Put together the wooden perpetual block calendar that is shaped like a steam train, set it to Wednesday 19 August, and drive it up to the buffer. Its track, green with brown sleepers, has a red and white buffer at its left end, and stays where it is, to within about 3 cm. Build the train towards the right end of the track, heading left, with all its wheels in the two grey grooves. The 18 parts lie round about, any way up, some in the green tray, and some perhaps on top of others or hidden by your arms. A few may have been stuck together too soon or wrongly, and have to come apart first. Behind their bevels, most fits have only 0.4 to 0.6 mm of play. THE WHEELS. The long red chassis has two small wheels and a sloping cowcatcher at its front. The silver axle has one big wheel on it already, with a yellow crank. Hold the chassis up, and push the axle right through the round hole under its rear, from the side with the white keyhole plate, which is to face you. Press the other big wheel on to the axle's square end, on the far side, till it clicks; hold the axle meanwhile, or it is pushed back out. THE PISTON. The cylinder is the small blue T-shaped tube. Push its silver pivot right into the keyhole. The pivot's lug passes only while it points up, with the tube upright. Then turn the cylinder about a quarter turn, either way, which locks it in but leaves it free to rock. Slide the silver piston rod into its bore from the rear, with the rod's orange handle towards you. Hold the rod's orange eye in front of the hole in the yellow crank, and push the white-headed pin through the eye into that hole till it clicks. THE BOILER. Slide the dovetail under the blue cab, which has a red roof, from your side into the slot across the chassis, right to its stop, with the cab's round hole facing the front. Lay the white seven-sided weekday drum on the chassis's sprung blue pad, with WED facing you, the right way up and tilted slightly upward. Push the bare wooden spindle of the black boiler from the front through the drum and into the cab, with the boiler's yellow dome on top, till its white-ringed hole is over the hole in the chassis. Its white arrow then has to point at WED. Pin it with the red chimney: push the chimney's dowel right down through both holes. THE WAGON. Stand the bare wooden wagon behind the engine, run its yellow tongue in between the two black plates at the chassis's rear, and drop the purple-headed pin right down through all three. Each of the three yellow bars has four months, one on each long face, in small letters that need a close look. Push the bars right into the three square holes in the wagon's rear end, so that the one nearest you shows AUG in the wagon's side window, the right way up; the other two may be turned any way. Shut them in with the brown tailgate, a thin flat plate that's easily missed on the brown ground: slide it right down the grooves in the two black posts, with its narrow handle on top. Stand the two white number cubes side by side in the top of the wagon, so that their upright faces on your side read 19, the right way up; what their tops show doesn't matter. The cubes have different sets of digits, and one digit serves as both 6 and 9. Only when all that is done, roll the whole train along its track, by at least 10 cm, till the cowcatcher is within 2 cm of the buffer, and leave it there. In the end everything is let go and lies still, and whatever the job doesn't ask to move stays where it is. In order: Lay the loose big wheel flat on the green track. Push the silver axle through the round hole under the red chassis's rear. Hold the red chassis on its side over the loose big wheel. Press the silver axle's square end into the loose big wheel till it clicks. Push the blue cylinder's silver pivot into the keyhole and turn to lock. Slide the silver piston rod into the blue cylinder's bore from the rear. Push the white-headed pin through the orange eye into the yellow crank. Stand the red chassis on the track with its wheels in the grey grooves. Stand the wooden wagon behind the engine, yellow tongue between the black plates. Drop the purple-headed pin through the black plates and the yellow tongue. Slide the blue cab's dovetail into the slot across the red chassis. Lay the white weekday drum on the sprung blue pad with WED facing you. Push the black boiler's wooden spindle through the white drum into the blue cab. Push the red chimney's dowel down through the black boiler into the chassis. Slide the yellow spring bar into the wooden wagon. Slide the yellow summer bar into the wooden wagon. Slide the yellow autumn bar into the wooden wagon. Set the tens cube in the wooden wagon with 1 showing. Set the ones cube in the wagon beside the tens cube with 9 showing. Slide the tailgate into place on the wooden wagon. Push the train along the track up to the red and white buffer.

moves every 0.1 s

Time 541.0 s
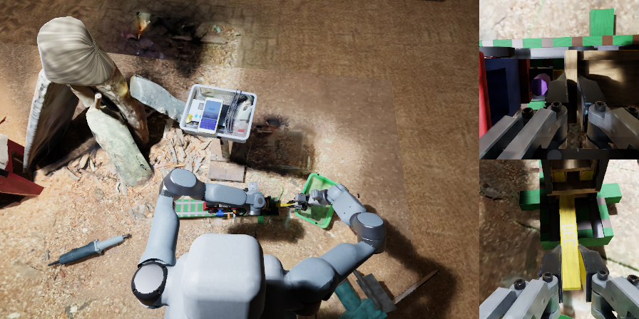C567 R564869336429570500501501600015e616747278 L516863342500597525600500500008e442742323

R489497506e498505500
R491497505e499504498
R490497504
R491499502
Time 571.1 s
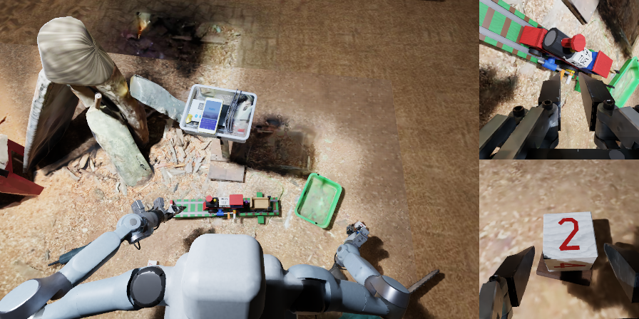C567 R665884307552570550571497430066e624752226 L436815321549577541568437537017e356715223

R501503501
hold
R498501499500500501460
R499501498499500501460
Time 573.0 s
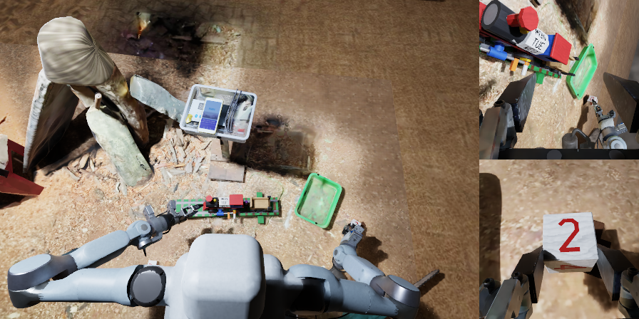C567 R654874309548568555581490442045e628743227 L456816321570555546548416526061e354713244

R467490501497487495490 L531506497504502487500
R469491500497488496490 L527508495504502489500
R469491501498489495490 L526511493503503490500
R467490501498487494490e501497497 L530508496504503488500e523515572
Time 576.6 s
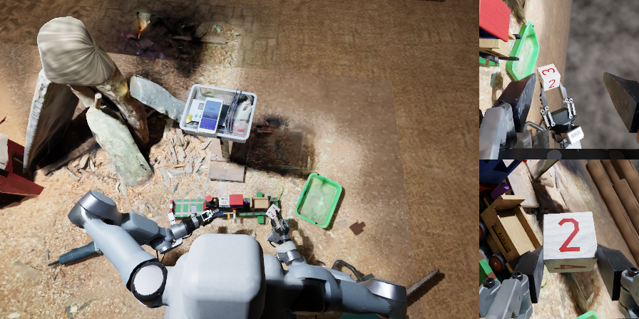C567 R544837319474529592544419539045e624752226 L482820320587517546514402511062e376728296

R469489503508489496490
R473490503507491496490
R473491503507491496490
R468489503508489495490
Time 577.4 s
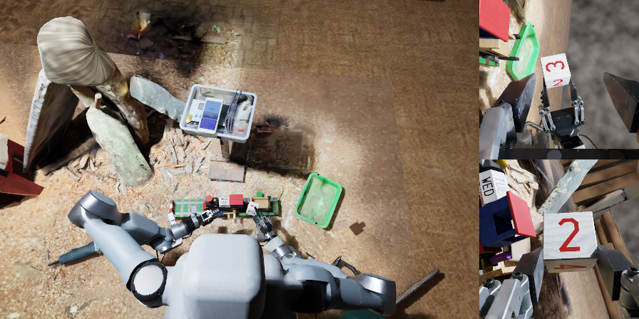C567 R517828321449513585523407528045e620760231 L482820320587517546514402511062e376728296

R472490503508491497490
R471490503509491497490
R473490503508492498490
R485495502505495499490
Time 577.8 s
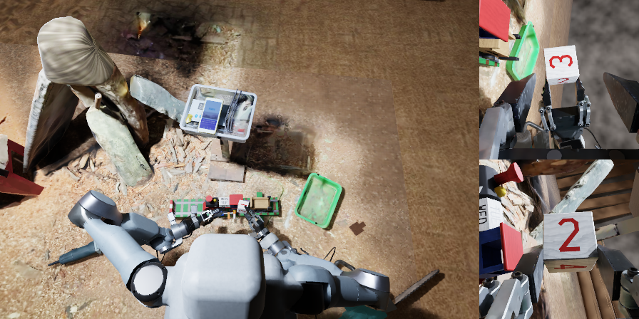C567 R507824322439506579516403520045e618764234 L482820320587517546514402511062e376728296

R488496502504496499490
R487496501504496499490
R486495502504496499490
R489496501504497499490
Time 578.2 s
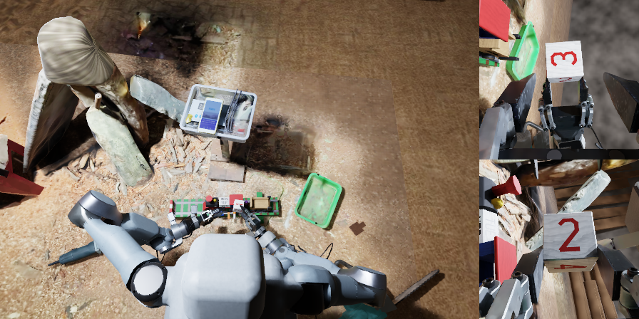C567 R501822322435502576514402515045e616765236 L482820320587517546514402511062e376728296

R491497501503497499490
R492497501502498499490
R493497502502498499490e497504499
R493497501503498500490
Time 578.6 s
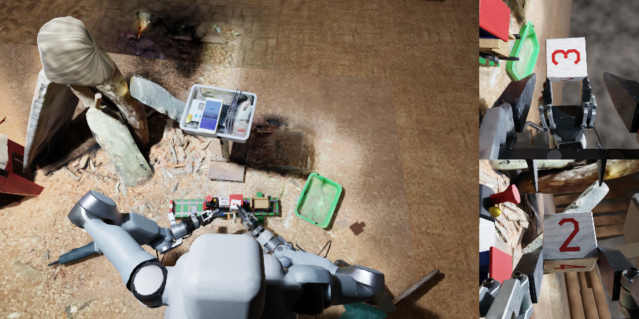C567 R498821322432501574512401512045e615767237 L482820320587517546514402511062e376728296

R494497502503498500490
R496499501
R499499502
hold
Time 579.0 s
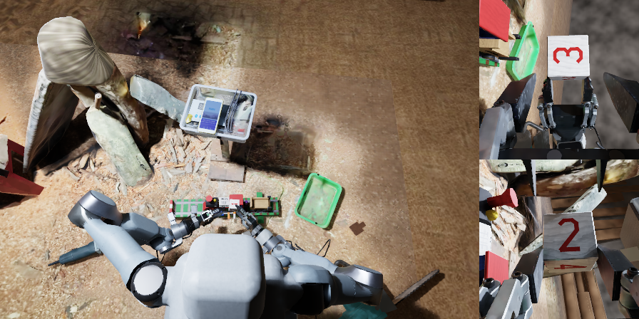C567 R497821323431499573512401510045e615768237 L482820320587517546514402511062e376728296

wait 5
L508502505499498501500
L515503509499496501500
L518501507499497500500
L514502505
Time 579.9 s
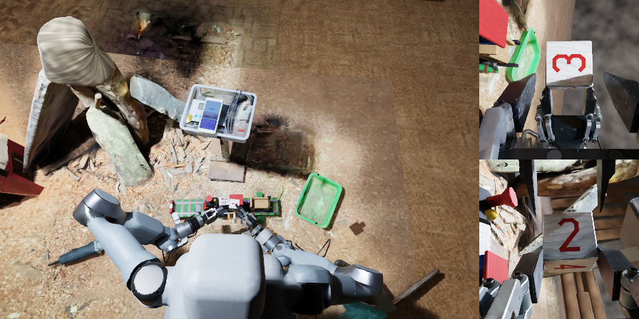C567 R497821323431499573512401510045e615768237 L487821323585519549514402513062e378730298

L511502504
L509502504
L507503504
L506503504e500505498
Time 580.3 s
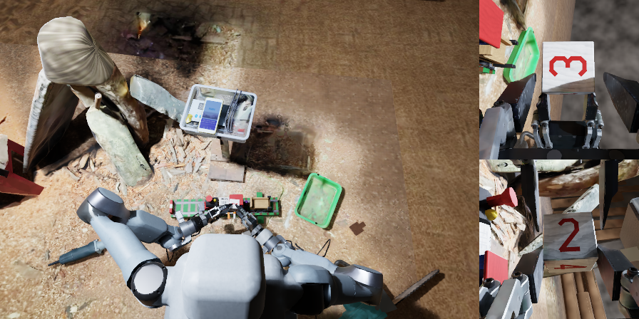C567 R497821323431499573512401510045e615768237 L491821324585519549514402513062e380731300

L506503504e499505497
L505502504
L504502503
L503502502
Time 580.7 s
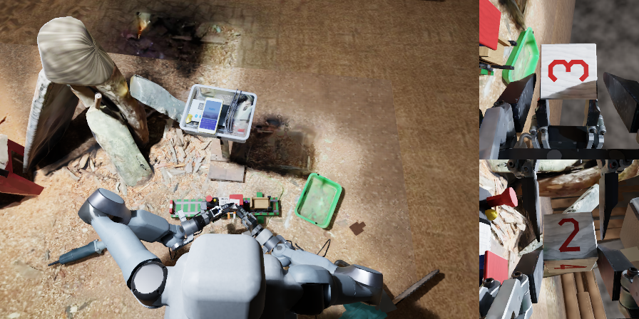C567 R497821323431499573512401510045e615768237 L492822326585519549514402513062e380733300

L501502501
L500502500500500501460
L500502500500500501460
L500501500500500500460
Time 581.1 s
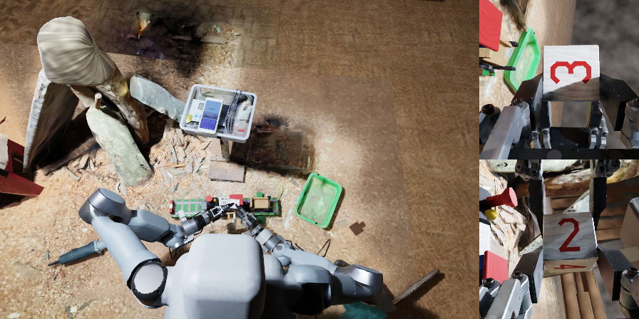C567 R497821323431499573512401510045e615768237 L492822326585519549515402513045e380733300

L500500500500500500460
L500500500500500500460
L500500500500500500460
hold
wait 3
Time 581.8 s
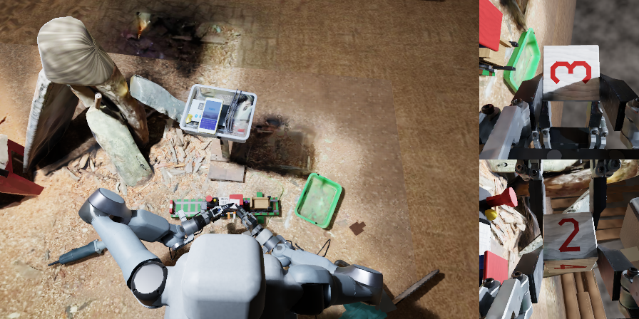C567 R497820323431499573512401510045e615768237 L492822326585519549515402513045e380733300

R500500500500500500514
R500500500500500500514
R500500500500500500512
hold
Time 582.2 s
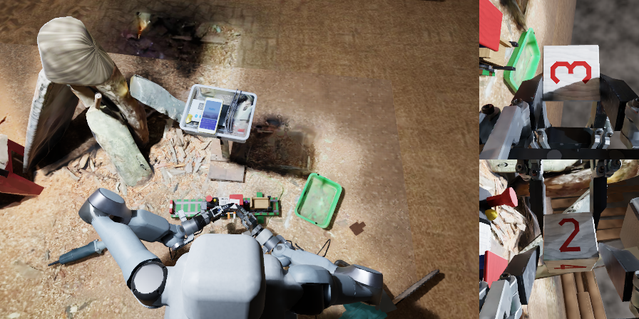C567 R497821323431499573512401510057e615768237 L492822326585519549515402513045e380733300

hold
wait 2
R505500495
R509500491
R507501491
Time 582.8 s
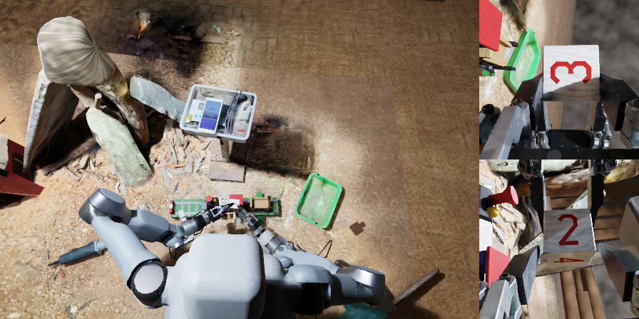C567 R499821321431499573512401510057e616766236 L492822326585519549515402513045e380733300

R505500492
R505499492
R506500492
R505500493
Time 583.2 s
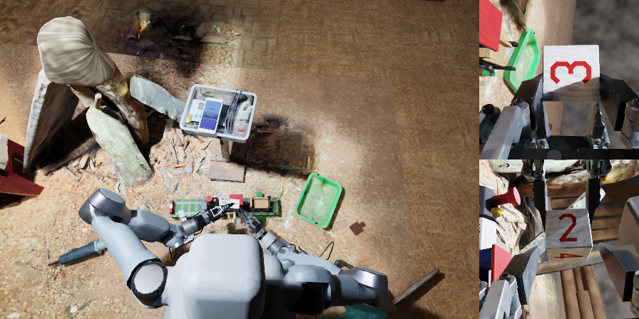C567 R501820319431499573512401510057e617764235 L492822326585519549515402513045e380733300

R506500494
R506500494
R505500494
R502500496
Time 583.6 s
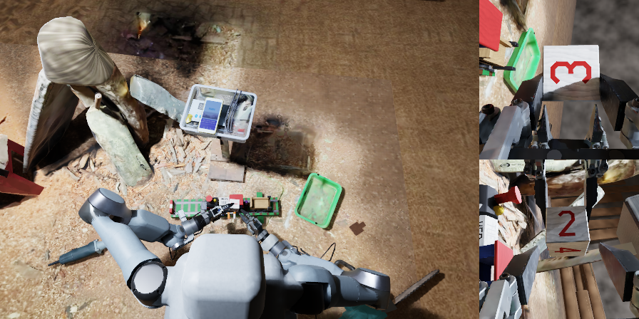C567 R503820317431499573512401510057e618763234 L492822326585519549515402513045e380733300

R500500497
hold
hold
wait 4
R507500493 L505487501504505504490
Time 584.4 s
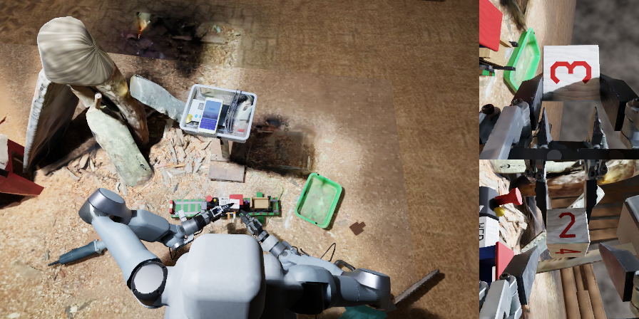C567 R503820316431499573512401510057e618762234 L493822325585520548516402512045e381731300

R514500486 L510473503509511508490
R511502489 L512467507512514509490
R503502496 L511473507512514510490
L511481505511514510490e503467506
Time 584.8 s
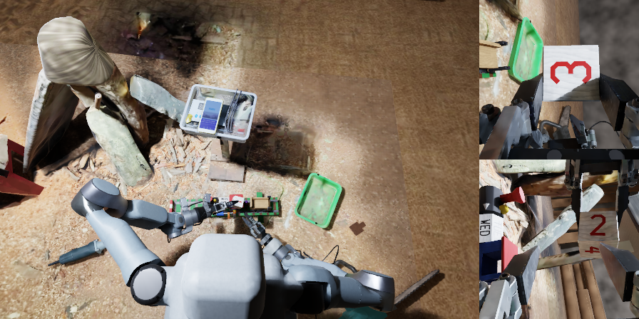C567 R506821313431500573512401510057e620760233 L498811328590525535530405492045e382717304

L511485505511514509490e505471506
L510491507511513509490
L511495507512513510490
L509500507512513511490
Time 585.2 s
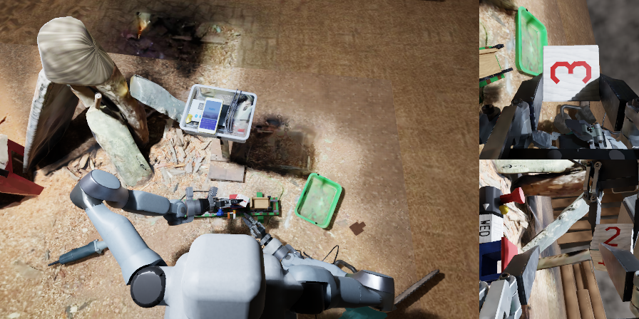C567 R506821313431499573512401510057e620760233 L503807330592533522538412471045e387707308

L509503506511514510490
L509506507511514510490
L509508508512513510490
L510509508512513510490
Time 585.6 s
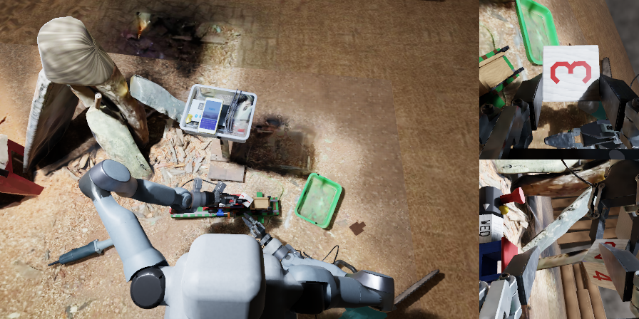C567 R506821313431499573512401510057e620760233 L508809331590543510541425449045e396699314

L509511508511513510490
L509512508511514511490e524489511
L509512508512514511490e525489510
L511510509512513509490
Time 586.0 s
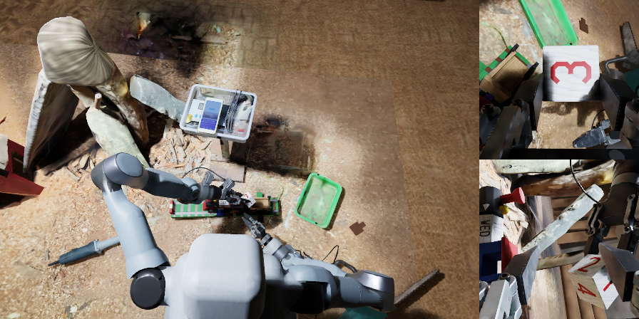C567 R506821313431499573512401510057e620760233 L512814333584555500539440430045e407695319

L511512508511513509490
L510515508511513510490
L510516509512514510490
L510519509512514510490
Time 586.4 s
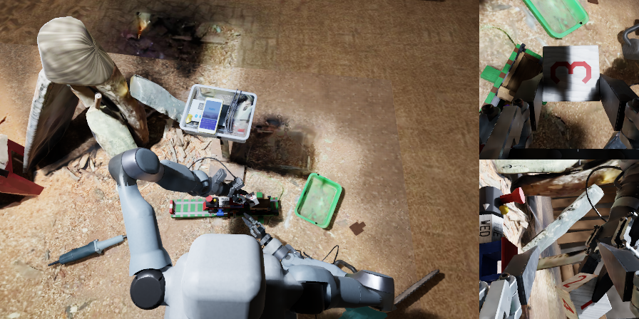C567 R506821313431499573512401510057e620760233 L518819335575566494530458415045e421692323

L509522509512513510490e523506507
L509527508511513510490e517513507
L512529507511513509490
L513533506510513509490
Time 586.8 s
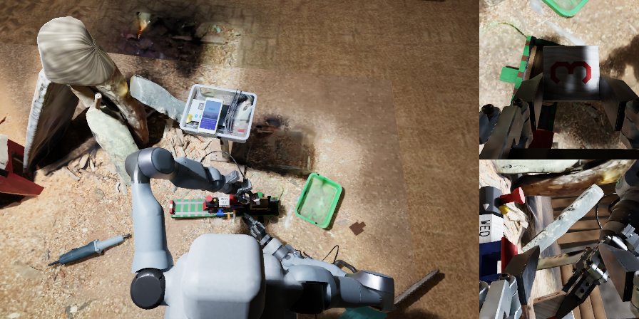C567 R506821313431499573512401510057e620760233 L522830337564577492517476404045e430696325

L510535506510512509490e517526507
L505528506507508507490e499527504
L508521504504504503490
L507520505505505503490
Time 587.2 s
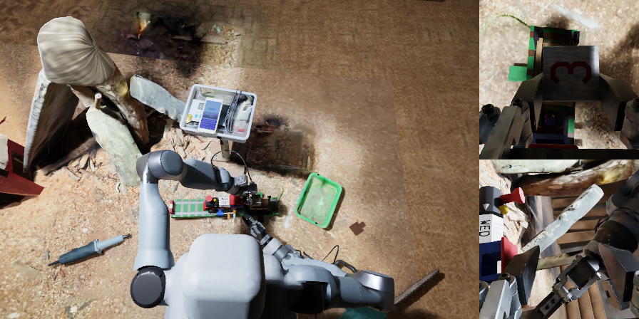C567 R506821313431499573512401510057e620760233 L525841338556583493507487401045e435704327

L505521503504505504490e501523502
L501514502503503503490e489522500
L504509503502501501490
L504509502502502501490
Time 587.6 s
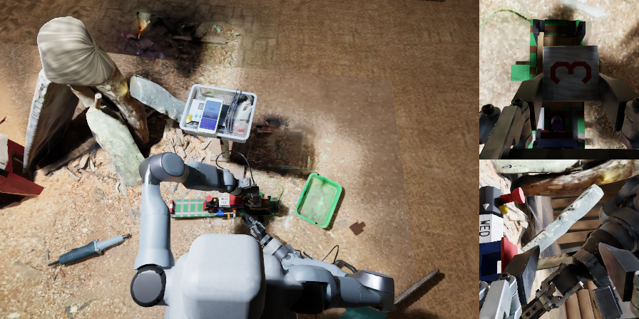C567 R506821313431499573512401510057e620760233 L526846338552585494502492400045e434711328

L503510501e495516500
L501507501501501501490e489516499
L502506501
L503505502501501501490
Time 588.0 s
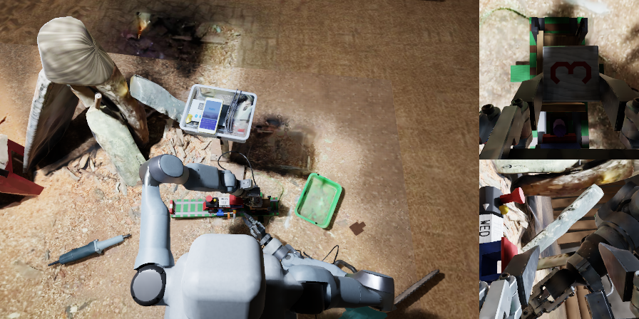C567 R506821313431499573512401510057e620760233 L527849338551586494501493400045e433715327

L501508502502502502490
L501508501502502501490e497513499
L499508500e492514498
L501504500
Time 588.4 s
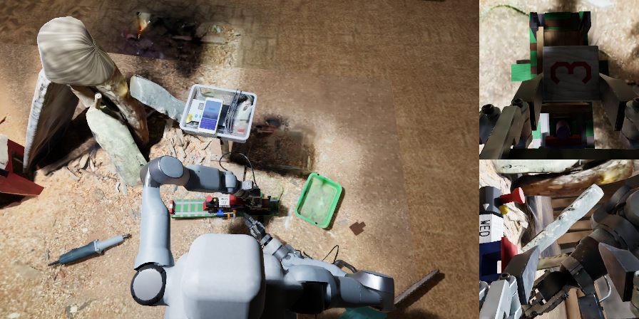C567 R506821313431499573512401510057e620760233 L527852338550587495499495400045e432719327

hold
hold
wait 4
L499502500500500501490
L498505500501499501490
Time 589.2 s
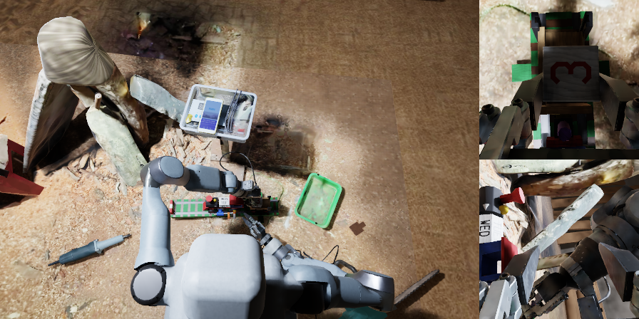C567 R506821313431499573512401510057e620760233 L527852339549587496499495400045e432719327

L498507500
L497508498
L497507499e494510498
L497506501e493510498
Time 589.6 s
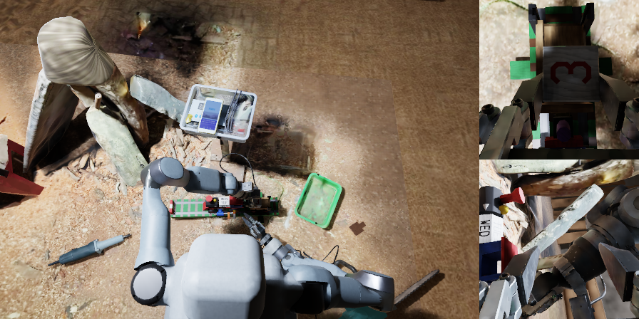C567 R506821313431499573512401510057e620760233 L527855339549587496499496400045e432722327

L498503501
L498501501
L498501502
L498501503
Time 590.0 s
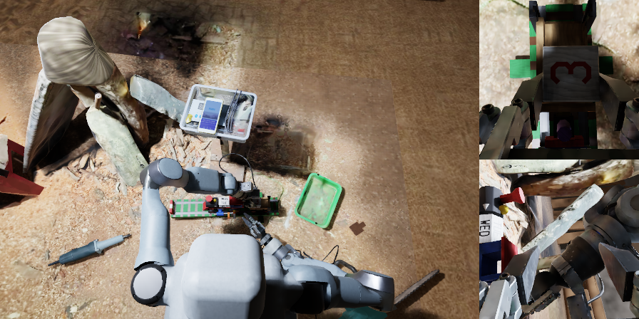C567 R506821313431499573512401510057e620760233 L526856339549587496500496400045e431723327

L498501503
L498501503
L498501502
L499502501
